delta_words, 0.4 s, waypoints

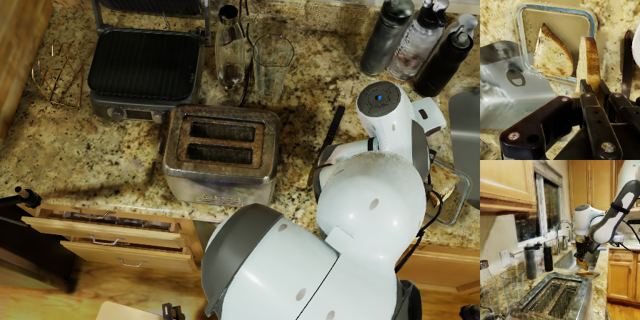R 381 897 403, 46 88 8, -79 37 48, 10. Camera 1056, 0 91 41, 100 0 0

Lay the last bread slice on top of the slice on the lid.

R right 43 down 20 away 6 tipnear 9 ccw 21 tipright 17 close 10
